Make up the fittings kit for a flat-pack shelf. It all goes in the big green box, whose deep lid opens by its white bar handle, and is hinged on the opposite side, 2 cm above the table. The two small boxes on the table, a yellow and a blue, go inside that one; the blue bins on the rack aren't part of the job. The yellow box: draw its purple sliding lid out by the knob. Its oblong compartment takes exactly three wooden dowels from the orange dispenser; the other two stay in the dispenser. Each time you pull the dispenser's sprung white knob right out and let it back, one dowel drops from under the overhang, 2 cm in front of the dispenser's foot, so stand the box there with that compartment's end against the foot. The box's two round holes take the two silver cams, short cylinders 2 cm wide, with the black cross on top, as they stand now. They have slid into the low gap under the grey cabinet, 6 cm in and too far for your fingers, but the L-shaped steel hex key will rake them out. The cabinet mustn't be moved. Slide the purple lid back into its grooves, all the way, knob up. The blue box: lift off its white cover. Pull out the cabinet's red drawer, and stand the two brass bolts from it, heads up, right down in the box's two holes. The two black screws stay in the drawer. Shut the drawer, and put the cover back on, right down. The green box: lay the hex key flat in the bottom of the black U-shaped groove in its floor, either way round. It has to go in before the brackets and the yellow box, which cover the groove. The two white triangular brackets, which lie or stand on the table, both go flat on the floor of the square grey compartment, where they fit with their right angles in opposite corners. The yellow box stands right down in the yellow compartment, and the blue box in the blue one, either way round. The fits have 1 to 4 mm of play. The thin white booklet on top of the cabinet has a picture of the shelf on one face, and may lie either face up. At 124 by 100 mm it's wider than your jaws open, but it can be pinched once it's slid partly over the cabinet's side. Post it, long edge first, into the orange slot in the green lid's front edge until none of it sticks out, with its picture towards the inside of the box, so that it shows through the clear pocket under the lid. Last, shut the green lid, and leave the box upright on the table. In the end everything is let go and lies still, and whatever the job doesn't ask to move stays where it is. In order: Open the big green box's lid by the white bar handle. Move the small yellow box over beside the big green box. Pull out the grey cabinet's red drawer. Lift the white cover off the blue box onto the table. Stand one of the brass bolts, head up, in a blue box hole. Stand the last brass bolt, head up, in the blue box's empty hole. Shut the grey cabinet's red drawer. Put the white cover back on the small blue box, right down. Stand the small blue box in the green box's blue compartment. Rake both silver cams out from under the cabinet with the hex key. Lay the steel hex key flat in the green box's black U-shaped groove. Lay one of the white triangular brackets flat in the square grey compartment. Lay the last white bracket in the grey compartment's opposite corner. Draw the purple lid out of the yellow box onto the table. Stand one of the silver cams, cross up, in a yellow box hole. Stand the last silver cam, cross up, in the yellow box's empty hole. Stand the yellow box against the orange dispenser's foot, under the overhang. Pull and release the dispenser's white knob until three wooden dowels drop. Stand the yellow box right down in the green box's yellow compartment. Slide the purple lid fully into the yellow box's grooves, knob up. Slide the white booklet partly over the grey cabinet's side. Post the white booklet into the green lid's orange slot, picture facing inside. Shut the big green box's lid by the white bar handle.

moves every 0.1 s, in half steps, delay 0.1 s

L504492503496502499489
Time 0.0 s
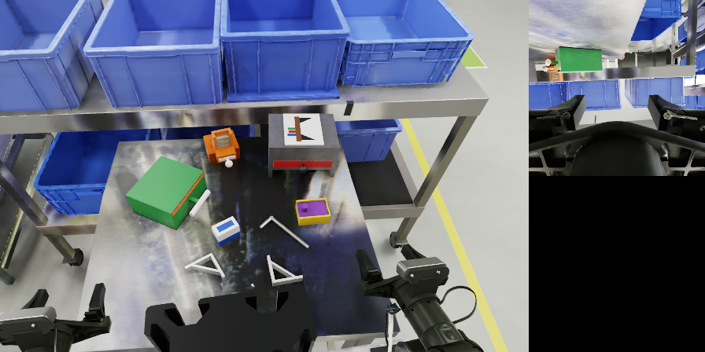C549 R561660340475524594403488477085 L411659315488527596401500488086

L509482505492506501489
L518462517482512501483
L524432528477516505488
L535402552473522506483
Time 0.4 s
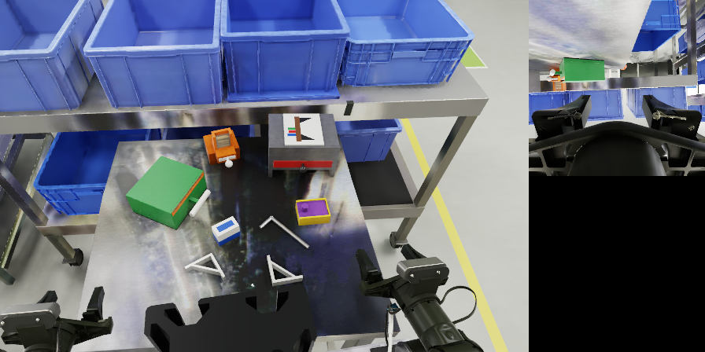C549 R561660340475524594403488477085 L412661315491537592400499491067

L540392569468524509488
L552400589466526513483
L556410599465524515488
L564428611465522517484
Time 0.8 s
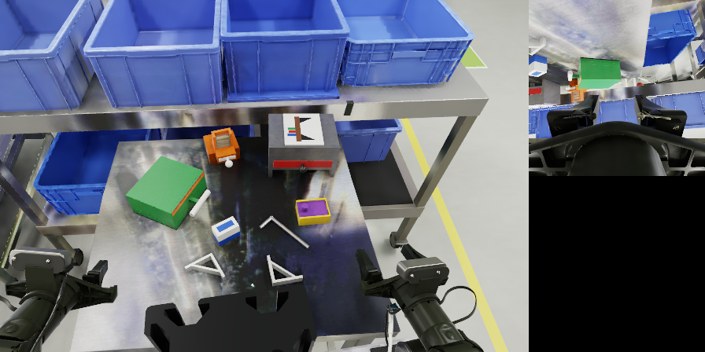C549 R561660340475524594403488477085 L418649325501557582400493506045

L572442618467520517489
L585462620467520519491
L594476619468518522495
L601496612472518524500
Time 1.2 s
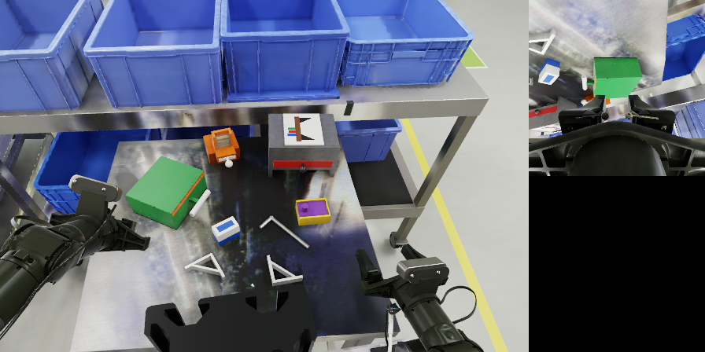C549 R561660340475524594403488477085 L431645344504576565403486522030

L602510606476516525500
L589532594483512522500
L576546584489508519500
L551552568497504510500
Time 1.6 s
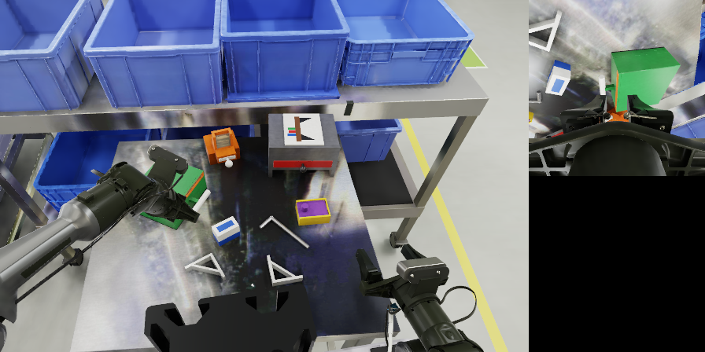C549 R561660340475524594403488477085 L447655362500587549409479536028

L534550560501502504500
L517522547506500499500
L510494540510500498500
L504462529515498496500
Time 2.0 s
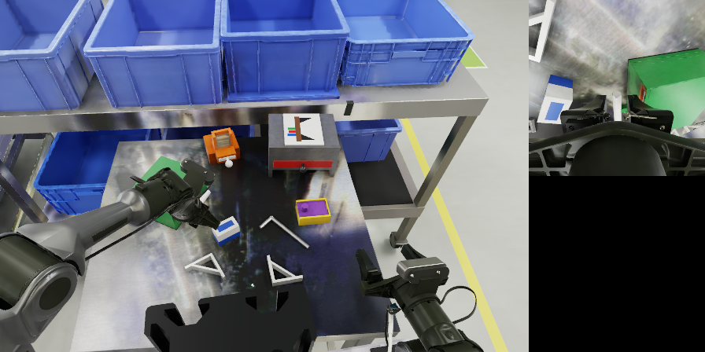C549 R561660340475524594403488477085 L453674368497591542411478541028

L501442522515496496500
L497432518515496496500
L496430516514496498500
L496430516514496498500
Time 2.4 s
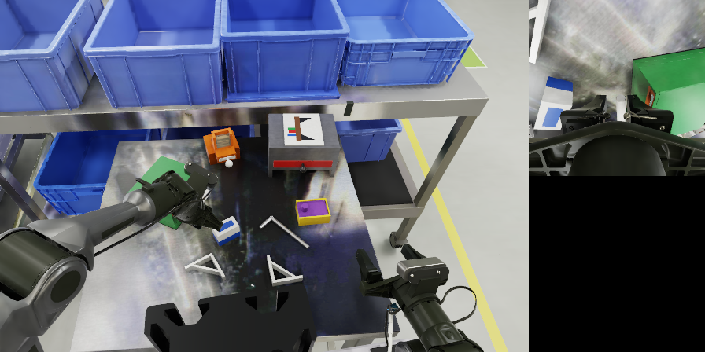C549 R561660340475524594403488477085 L454676370498591542412479542028

L496430514514496498500
L495440509510496498500
L495458503506498499500
L496478499
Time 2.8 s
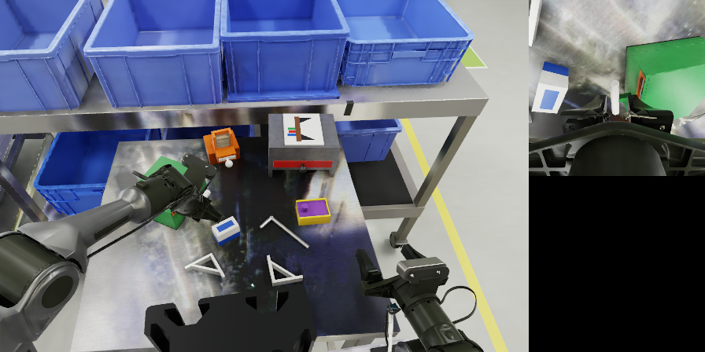C549 R561660340475524594403488477085 L454671372498589546411478540028

L496494499
hold
hold
hold
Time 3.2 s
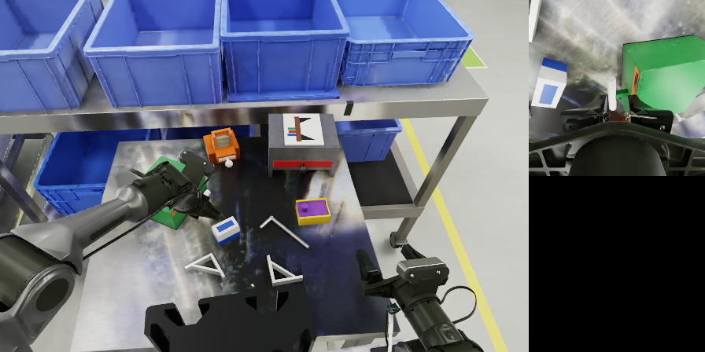C549 R561660340475524594403488477085 L453668372498588547411477538028

hold
L501516504
L501532508
L500548514500498498500
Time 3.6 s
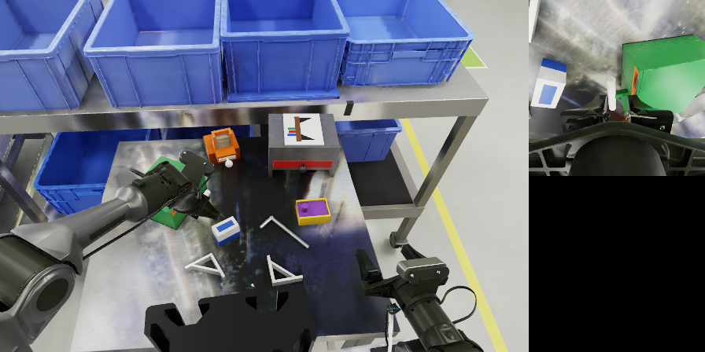C549 R561660340475524594403488477085 L453668372498588547411477539028

L499562518
L500562514
L500554512
L495544503496498499492
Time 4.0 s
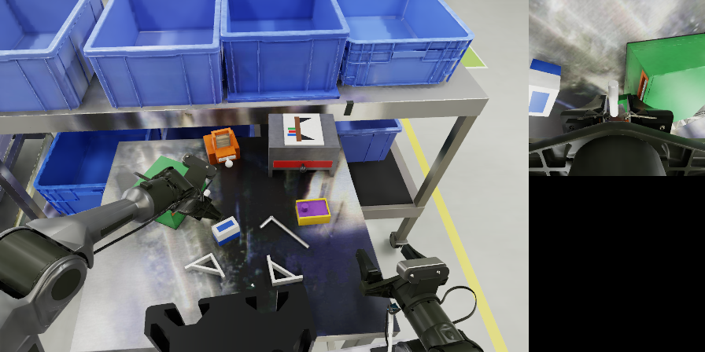C549 R561660340475524594403488477085 L454675375499588548410478538028

L494526499498498500492
L494496497501498504500
L494474497503500507500
L484444502506500513500
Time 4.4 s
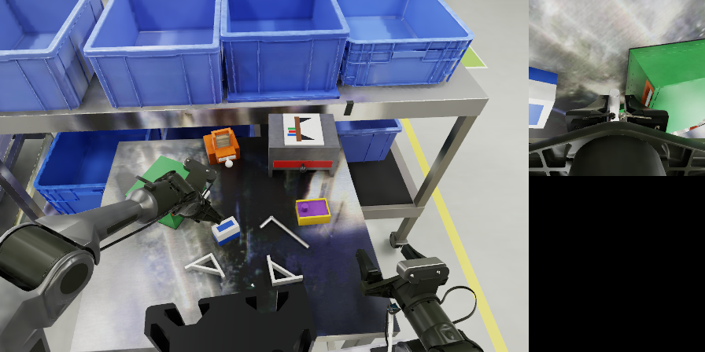C549 R561660340475524594403488477085 L453677375498588548410477538021

L473416508507498519500
L455400516511498524500
L442396522513500524500
L431402526512500526500
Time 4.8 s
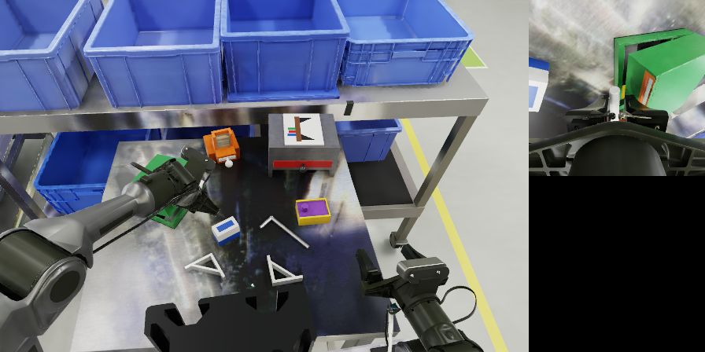C549 R561660340475524594403488477085 L450666376491586550413469537021

L423408531512498526500
L412416533512498528500
L406424535512498528500
L399436538512498528500
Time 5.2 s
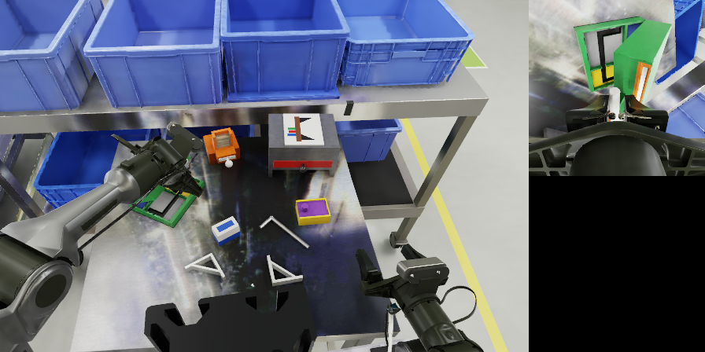C549 R561660340475524594403488477085 L440651381482581555417457535020

L397444537512498528500
L397454537512498528500
L399460540512500528500
L407470541510500526500
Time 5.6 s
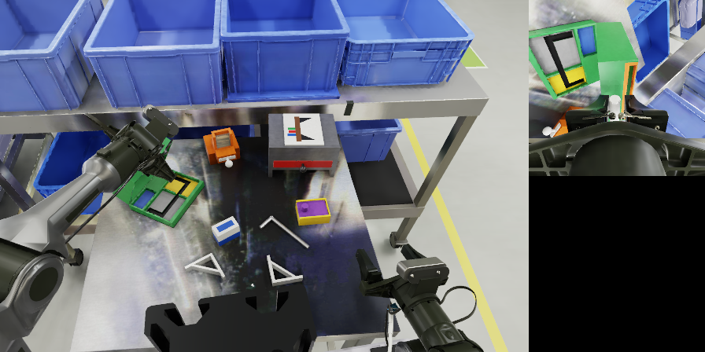C549 R561660340475524594403488477085 L424643387471575559423445532020

L417480540511502524500
L430492538509504522500
L442500534509504520500
L460508526506504513500
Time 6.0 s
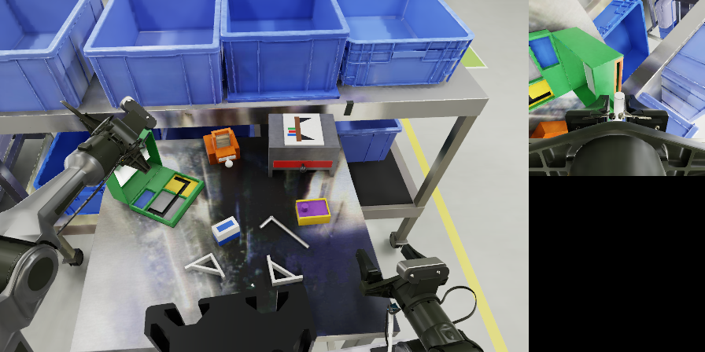C549 R561660340475524594403488477085 L412640392463570562428437528020

L473516520503504509500
L486516514
L497512510
L499510506
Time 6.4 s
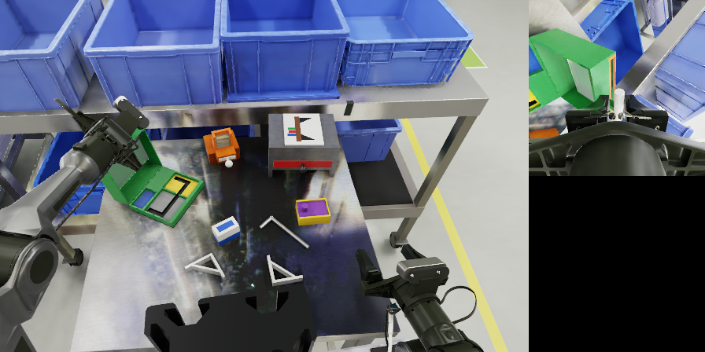C549 R561660340475524594403488477085 L406640395461567563431433527020

L501508504
L501508504
L501508504
L502506502
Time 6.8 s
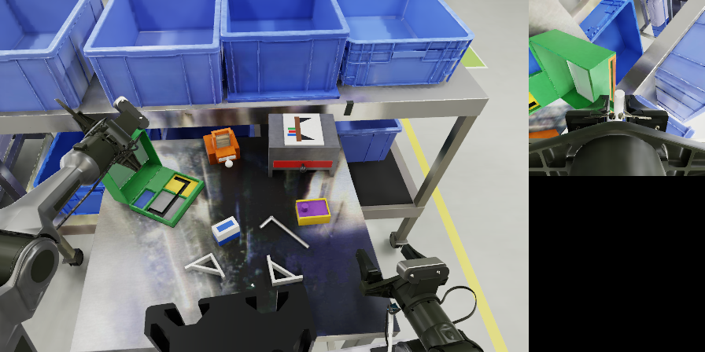C549 R561660340475524594403488477085 L406641395460566564432432528020

L502504500
hold
hold
hold
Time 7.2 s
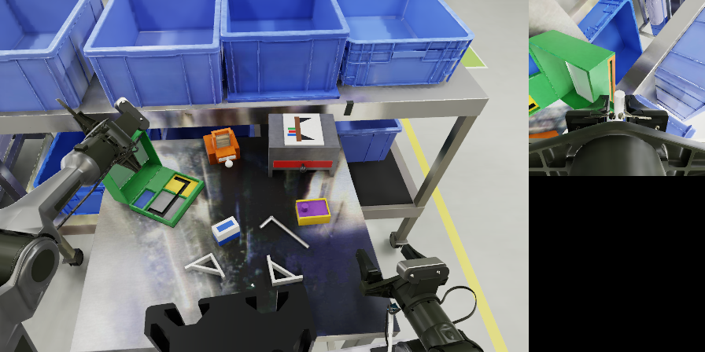C549 R561660340475524594403488477085 L405641396460566564433432528020

hold
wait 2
L498502500500500500505
L498502500500500500505
hold
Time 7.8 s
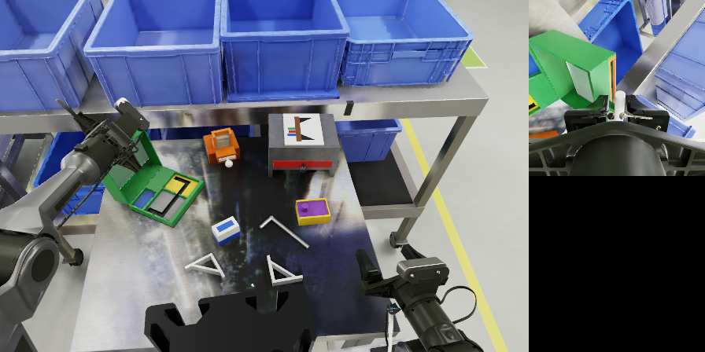C549 R561660340475524594403488477085 L405641396460566564432432528023

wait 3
L510488489
L519478479
L538484475495504495505
L558492476491508493505
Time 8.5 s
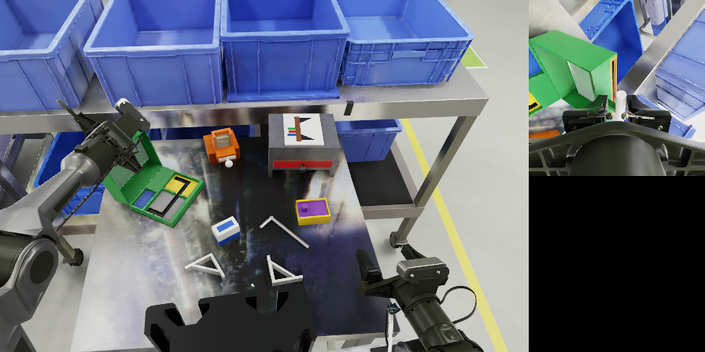C549 R561660340475524594403488477085 L407641395461566564432432529026

L593522489482518483510
L619546503475526476508
L654562511470538467512
L680574511467546463509
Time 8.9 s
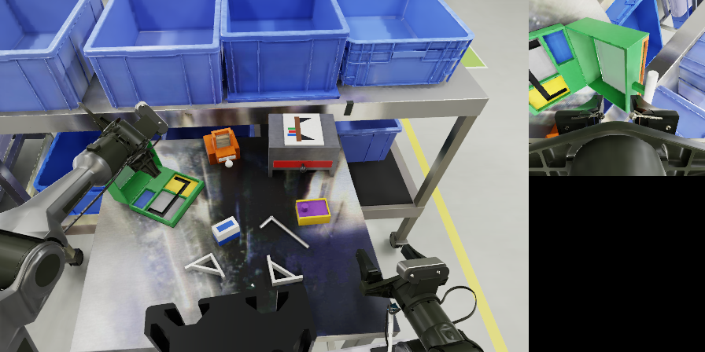C549 R561660340475524594403488477085 L421646394473575560430442541038

L702570502470552457512
L713560495472554455508
L718544486477556452512
L722530478479556448508
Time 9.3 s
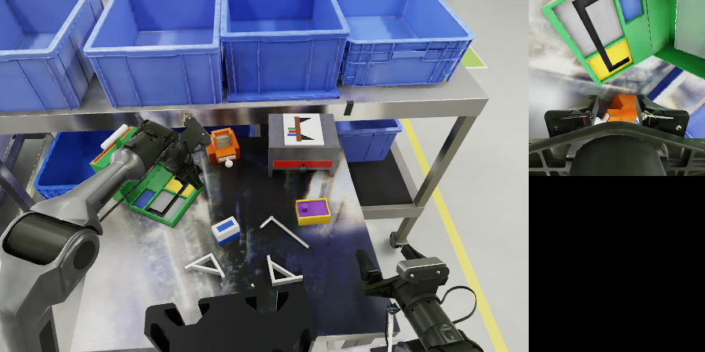C549 R561660340475524594403488477085 L450662396505588547434467568053

L727512467484558443512
L731498457487558439508
L724478450491556438512
L717464443494554434508
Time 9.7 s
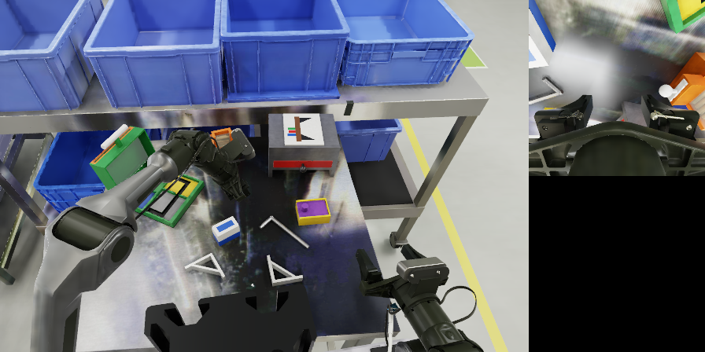C549 R561660340475524594403488477085 L484672393539587530452491587068

L690458443497548441505
L668456446500544445500
L634458453502538456500
L609460460504532462500
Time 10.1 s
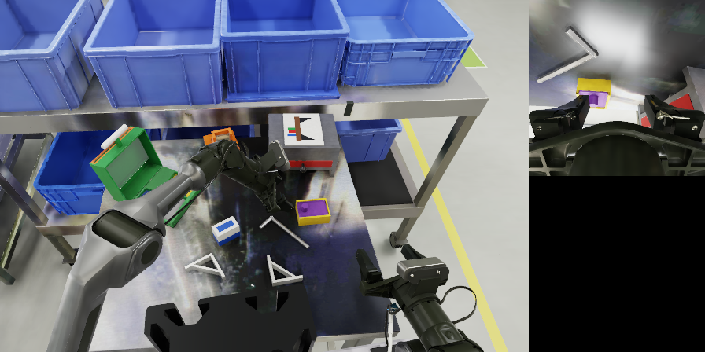C549 R561660340475524594403488477085 L512676387563576515474502597075

L582454468503524468500
L565448473502518472500
L548442479502510474500
L539438482501508478500
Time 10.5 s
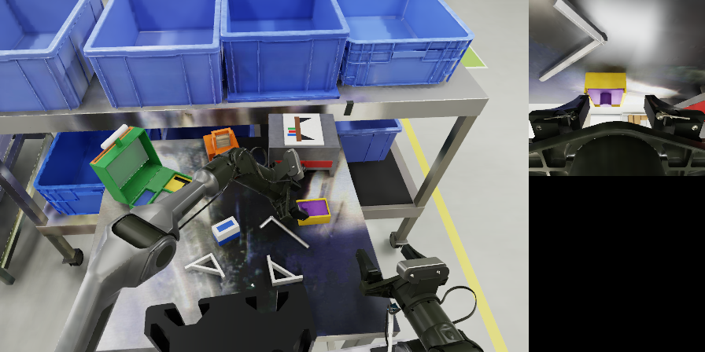C549 R561660340475524594403488477085 L522679385570571509485502599075

L533440483499506480500
L531440484497504479500
L531440484499504480500
L531438484499504480500
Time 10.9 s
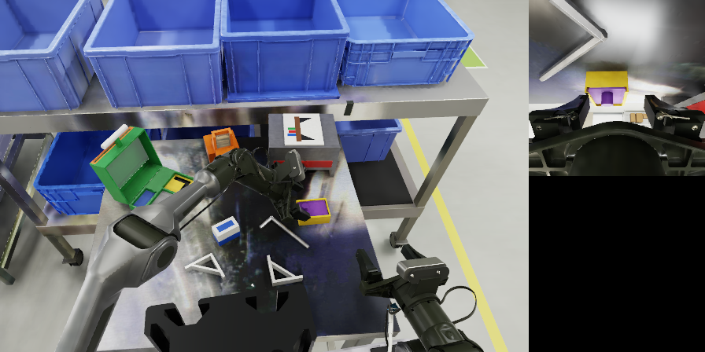C549 R561660340475524594403488477085 L523679385571570508487502599075

L526444486499502482500
L520452489498502486500
L513466494498500490500
L507482497497500493500
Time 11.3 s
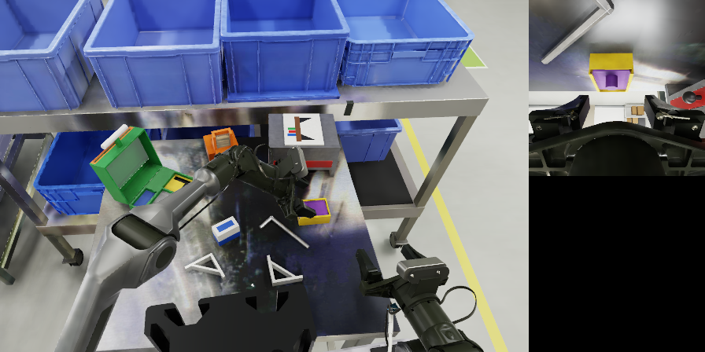C549 R561660340475524594403488477085 L526673383575566507488502599075

L502496498
hold
hold
hold
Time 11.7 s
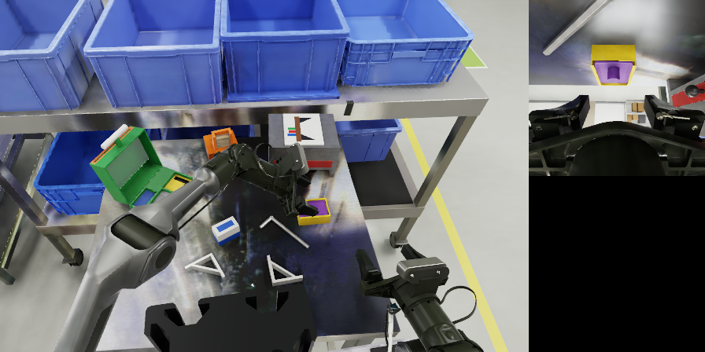C549 R561660340475524594403488477085 L527672383576564507488504599075

hold
L503514496
L503526492
L509540493500502500500
L515548496
L516554500
L516564502
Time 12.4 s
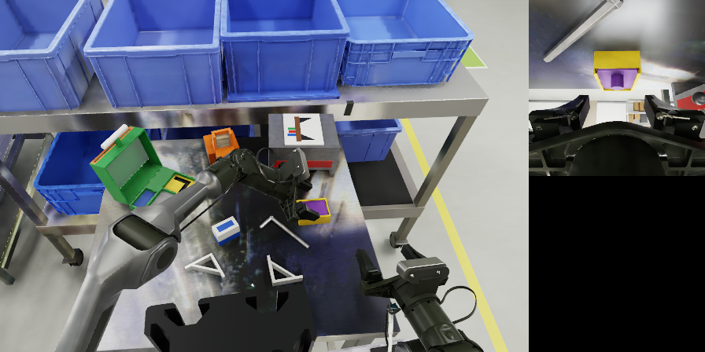C549 R561660340475524594403488477085 L528676382577563506490503599075

L514562504
L512552504
L507532505500498502489
L505514505502498500489
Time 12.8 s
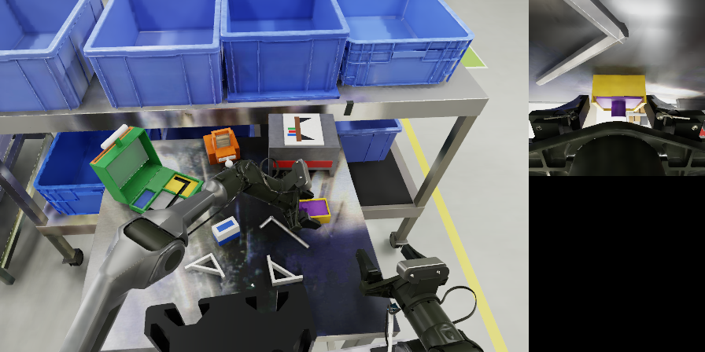C549 R561660340475524594403488477085 L530684382577564505490505599073

L503504505502498500494
L504504503
L502504502
L502504500
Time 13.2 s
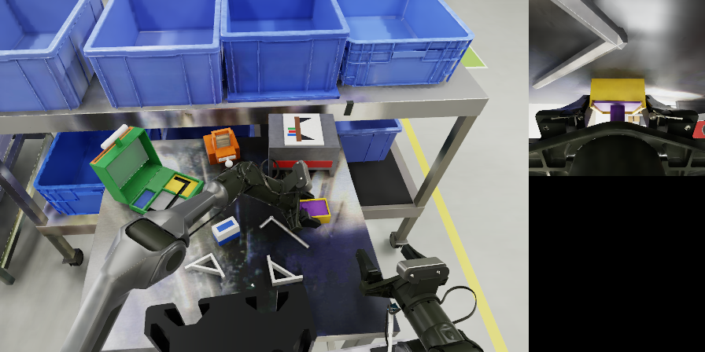C549 R561660340475524594403488477085 L530685382577564506489504599065

L502504500502500500460
L500504500500500500460
L500504500500500500460
L500504500500500500460
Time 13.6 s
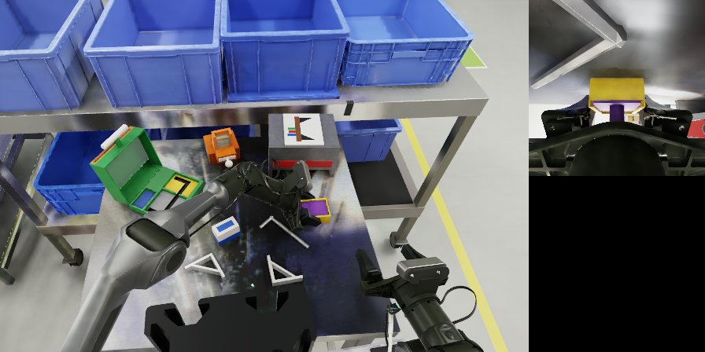C549 R561660340475524594403488477085 L531685382577564506489503599056

L500504500500500500460
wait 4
L493486503500498502490
L489470506500496502490
L464464513497482508490
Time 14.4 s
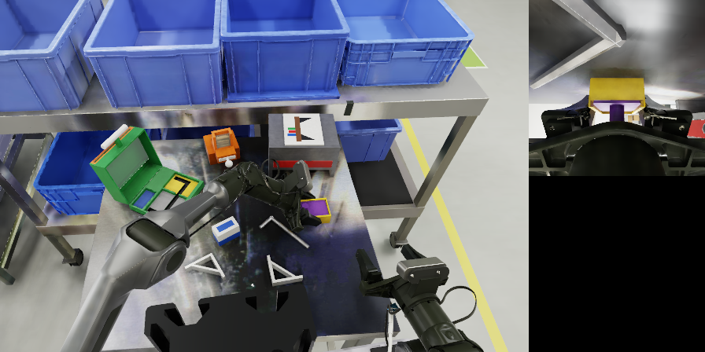C549 R561660340475524594403488477085 L531685382577564507489503599056

L440460519496472514490
L401456528495454518490
L372456534497442522490
L340456529501430522490
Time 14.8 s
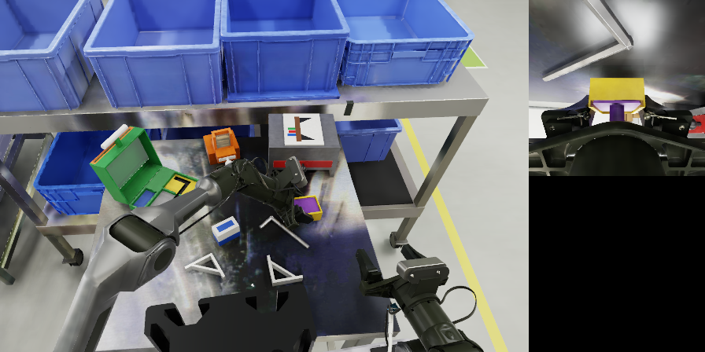C549 R561660340475524594403488477085 L521681382569570514474506596056

L325458523505426521490
L320458504510428516490
L319458491514432512490
L326462472517438507490
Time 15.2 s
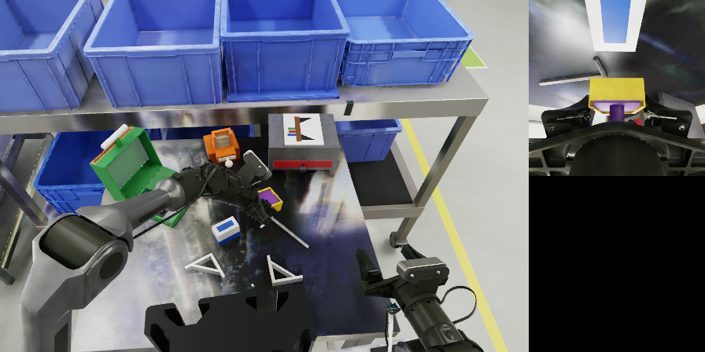C549 R561660340475524594403488477085 L493674379551578537440502580056

L334464461522442503490
L348472447525448498490
L360478437525454494490
L380498434526462488490
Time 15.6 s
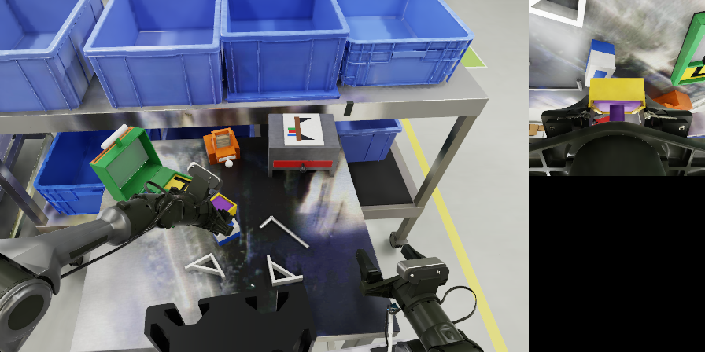C549 R561660340475524594403488477085 L467669366536575555417498556056

L397514434526468486490
L438542479522478487490
L477560521518490488490
L507558550513498492490
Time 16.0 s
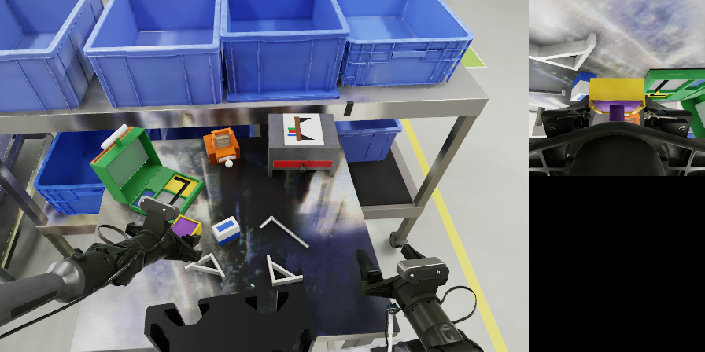C549 R561660340475524594403488477085 L452672354529568567407502538056

L516556555511500496490
L516548545509502497490
L514536541509502497490
L513524534510502498490
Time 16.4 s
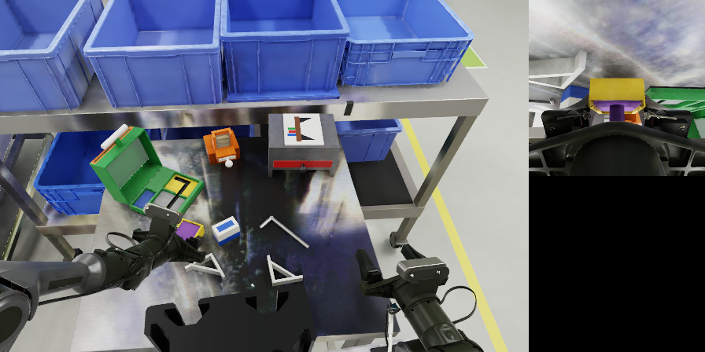C549 R561660340475524594403488477085 L452682358528567569406504534056

L512520530510504498490
L508512526510504499490
L509506522510506499490
L509504520508506501490
